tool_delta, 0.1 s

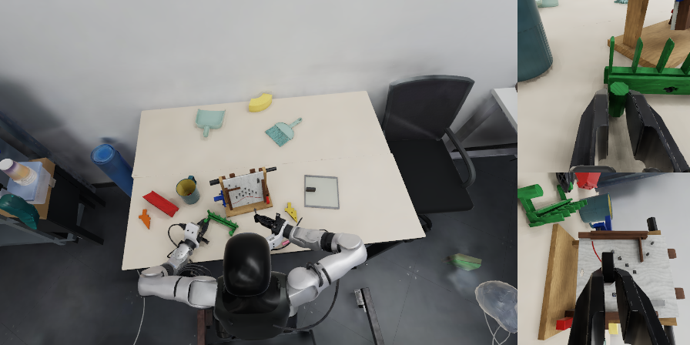R -16 985 345, -86 18 47, -7 -96 25, 9. L -237 1081 371, 41 25 88, 91 1 -42, 14. Camera 1110, -2 88 48, 100 2 0

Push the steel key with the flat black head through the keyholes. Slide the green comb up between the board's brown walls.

R500500500500500500491 L496504499499500499513
